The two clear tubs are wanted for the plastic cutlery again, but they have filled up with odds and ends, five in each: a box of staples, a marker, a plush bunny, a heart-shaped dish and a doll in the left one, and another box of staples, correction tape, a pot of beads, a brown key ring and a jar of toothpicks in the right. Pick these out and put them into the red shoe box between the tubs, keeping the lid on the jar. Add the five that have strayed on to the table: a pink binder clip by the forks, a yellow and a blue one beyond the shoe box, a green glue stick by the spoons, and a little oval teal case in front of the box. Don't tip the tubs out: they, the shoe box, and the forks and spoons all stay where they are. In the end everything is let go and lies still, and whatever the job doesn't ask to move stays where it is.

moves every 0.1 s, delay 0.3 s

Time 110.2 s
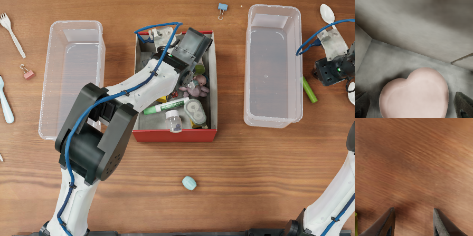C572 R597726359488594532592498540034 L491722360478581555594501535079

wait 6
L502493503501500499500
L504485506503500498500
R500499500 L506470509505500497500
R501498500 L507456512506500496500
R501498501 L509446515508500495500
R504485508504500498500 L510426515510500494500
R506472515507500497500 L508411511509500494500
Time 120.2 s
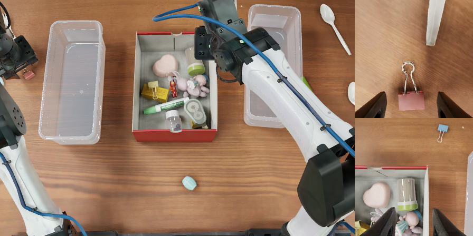C572 R520683358492582557600506505032 L398722354497600505580499560047

R541505485501489498500 L503505497498500499477
R541506485500489498500 L503505497498500499477
R540506485500489498500 L503503498499500500477
R538506485501488498500 L503501499
R537506484501488498500 L500488506503500501490
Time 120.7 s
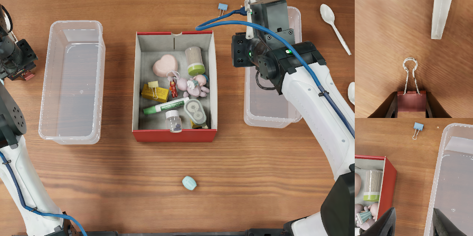C572 R539683355491581559599503512033 L398724353498600502580500560024

R536505484501488498500 L497475513507500503490
R531505487501488498500 L497460512507500503490
R526505489501489499500 L498446511507501503490
R522506489500489499500 L497434514508501503490
R522507490499490500500 L495426516512502505490
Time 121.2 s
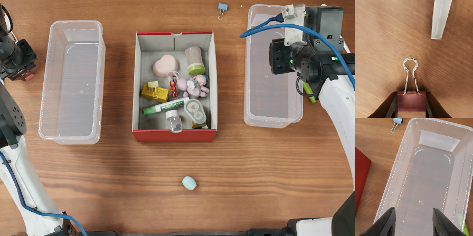C572 R559683353489580559598499520033 L399724352498600502580500560024

R522508491499491500500 L495423516514503507490
R522508493499491500500 L496422512513505508490
R524510491499491500500 L502421506513507509490
R526513490498491500500 L508423499512510509490
R520511492499491501500 L508434496510509509490
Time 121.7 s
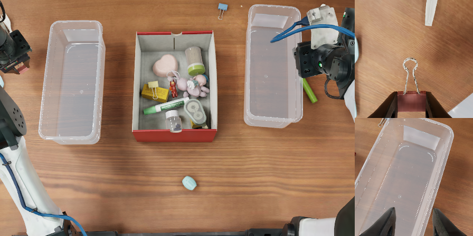C572 R572683351487579560596496527033 L399711352499600501580501560024

R516518490498491502500 L514442493509510509490
R516524488498491502500 L520450489507510508490
R511523488497492503500 L517459490506509507490
R509533488497492503500 L521461490506508507490
R508542489498491503500 L525465487506508506490
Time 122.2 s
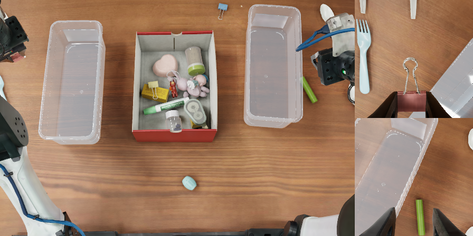C572 R583686349485580558595495532033 L404695351494600508585501553024

R505551489498492503500 L532469485506508506490
R500554489497492503500 L536470486506508506490
R494546489497493504500 L535472486506507506490
R493538489497495504500 L534475487506505505490
R494525489498496504500 L534477487506504505490
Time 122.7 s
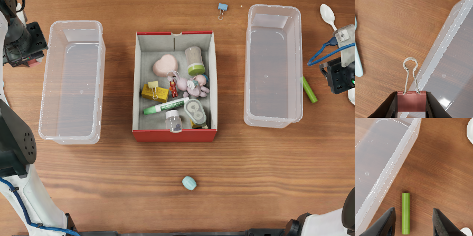C572 R589696348482580558592493538033 L417690345491599507591505542024

R494518489497497504500 L534477487507504504490
R495514489497498504500 L534477487507503504490
R495514490498499504500 L533476487507503504490
R495514490497499504500 L534477488507503504490
R495514489497499504500 L534478487507503503490
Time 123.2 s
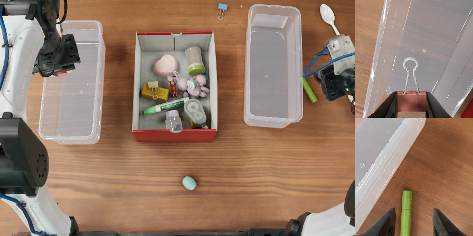C572 R589704348480580557591493541033 L435690338489599505595509532024

R496510492498499504500 L534480487506503503490
R497507494498499503500 L534481488506503503490
R498503497 L533482489506503503490
R499502499 L533482491506503502490
R499501499 L534481494506503502490
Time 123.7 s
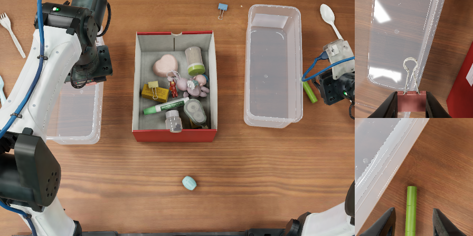C572 R588706346478580556591496542033 L452689333487599506597511523024

L535481492506503502490
L536482493506503502490
L537482494507502501490
L533489494505502502490
L528495493503503503490
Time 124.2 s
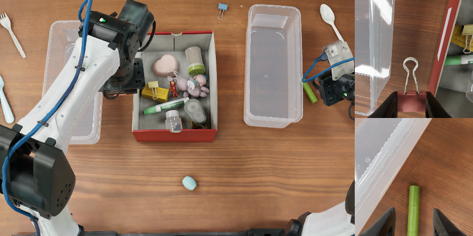C572 R588707346476580555590498543033 L468689327485599506598514514024

L519496496503502503490
L513498500503502503490
L508499503504502502490
L506502504503502503490
L504502502503503503490
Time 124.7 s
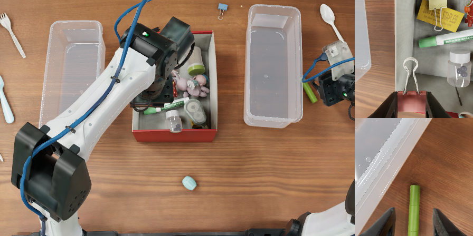C572 R588707346476580555590498543033 L480691321482598505598518507024

L504503503503502503490
L503501502503502502490
L502501503503502502490
L502501503503502502490
L502502503502502502490
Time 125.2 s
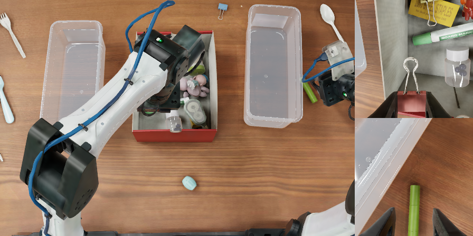C572 R588707346476580555590498543033 L483694319479598504598521504024

L501500503502502502490
L500497504503502501490
L500494504504501501490
L500493505504501501490
L500493505504501501490
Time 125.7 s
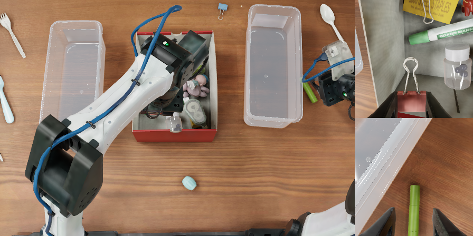C572 R588707346476580555590498543033 L484698319477597503597523501024

L499493505504501500490
L500493505503501500490
L500493503
L500494503
L501494503
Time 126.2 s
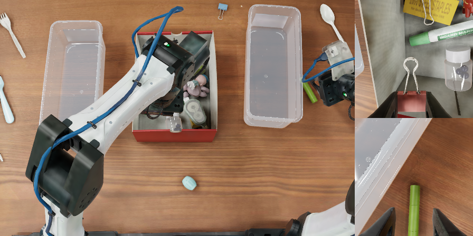C572 R588707346476580555590498543033 L484698319476597504597524501024

L502494502
L502494502
L502494502
L502495502
L501496501
L501496501
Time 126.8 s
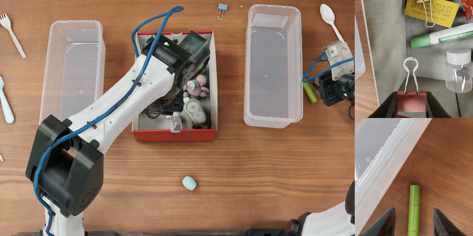C572 R588707346476580555590498543033 L484697320475597505597525501024

L500497500
L500497500
hold
hold
hold
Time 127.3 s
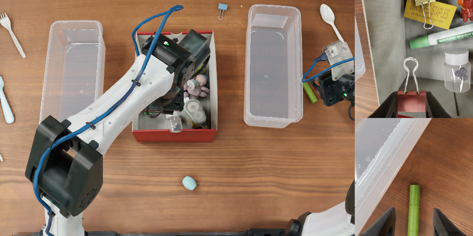C572 R588707346476580555590498543033 L484697320476597506597524501024

hold
R500511500501500500508 L500513499
R500523499501500500508 L501525500
R499533498 L498537496
R499537495 L495543492496500503490
R499524497 L495546491495500503490
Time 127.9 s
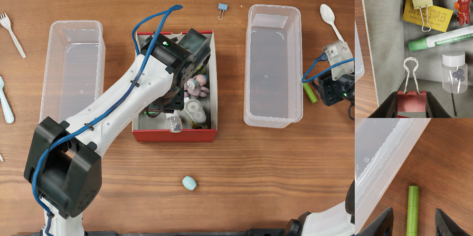C572 R588707346477580555590497543037 L485696321477597507597523501024

R499512497 L495546491495500504490
R500503499 L495539490494500504490
R501501500 L493531489493500505490
L494524490494500505490
L495521491494500504490
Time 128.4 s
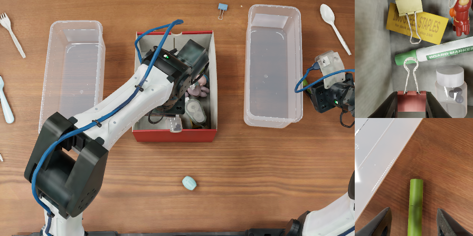C572 R587718345476580555590498543040 L486708322480597512598519502024

L494521491494500504490
R500509499 L494522490494500504490
R500515500 L494521490494500504490
R499519498 L495518492495500504490
R498514498 L498510496497500502490
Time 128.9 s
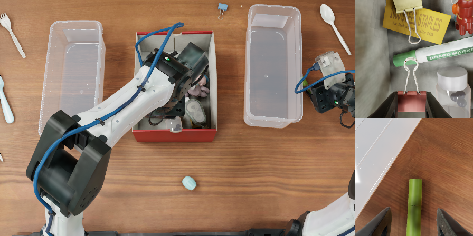C572 R588718345477580555591497542040 L486709322480597511598520502024

R499508499 L500507498
R499504501 L500507499
R499504500 L500509499
R499505499 L500510499
R499505499 L500511499
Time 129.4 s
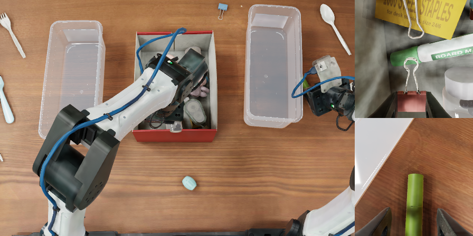C572 R588723345477580555591497542040 L485714320477597506597523501024

R499505500 L500510499
R499503500 L499507499
L499504499
hold
L500501499500499500514
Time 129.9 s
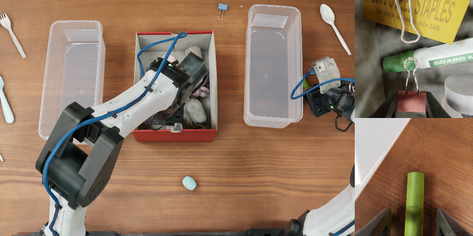C572 R588725345477580555591497542040 L485718320477597507597523501024

L500501499500499500513
L500501499500499500511
hold
hold
hold
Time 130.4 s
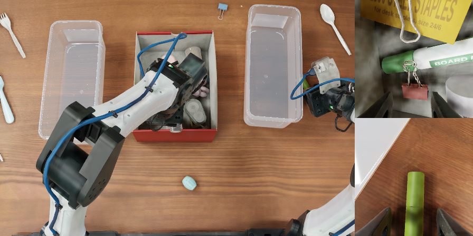C572 R588725345477580555591497542040 L485719320476597506597524501035

R500500500500500500460
R500500500500500500460
R500500500500500500485
R500501499500500500486
R500500500500500500486
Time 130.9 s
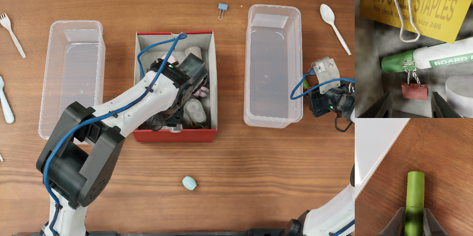C572 R588725345477580555591497542015 L485719320476597506597524501036

R500500500500500500486
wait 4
L502494503501501499500
L505488507503501498500
R500499501 L507474509505501496500
R501498501 L509459513507501495500
R501497502501500499490 L511453515508501494500
R504485509504500498490 L510436514511506492517
R507474516507500496490 L507424509512511492517
R507453515507500496490 L505424497512517493508
